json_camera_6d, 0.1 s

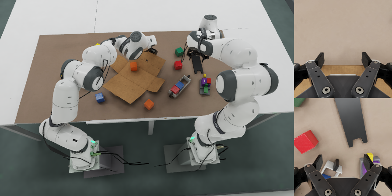R 349 -267 1224, 2 48 88, 97 20 -13, 86. L 28 -369 1339, 27 -2 96, 84 50 -23, 79. Camera 1111, 1 -43 -90
{"right": {"position": [0.349, -0.267, 1.224], "rotation": [0.241, -0.855, 0.459, 0.970, 0.205, -0.129], "gripper": 0.086}, "left": {"position": [0.028, -0.369, 1.339], "rotation": [0.476, -0.866, -0.151, 0.837, 0.499, -0.225], "gripper": 0.079}}

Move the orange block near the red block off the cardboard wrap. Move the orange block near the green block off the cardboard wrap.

{"right": {"position": [0.379, -0.322, 1.279], "rotation": [0.015, -0.791, 0.612, 1.000, 0.017, -0.003], "gripper": 0.085}, "left": {"position": [0.016, -0.357, 1.334], "rotation": [0.458, -0.880, -0.130, 0.850, 0.476, -0.226], "gripper": 0.078}}
